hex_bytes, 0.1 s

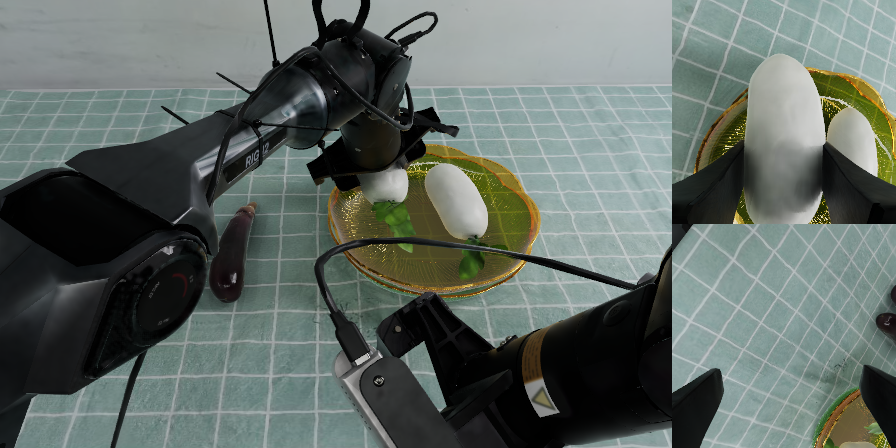R 61 377 170, -39 89 23, -55 -43 71, 101. L 46 425 504, 14 88 46, 91 -29 29, 50. Camera 521, -1 71 70, 100 1 0

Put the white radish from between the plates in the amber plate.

80080080080080080000678080A86C8047F5823EDF
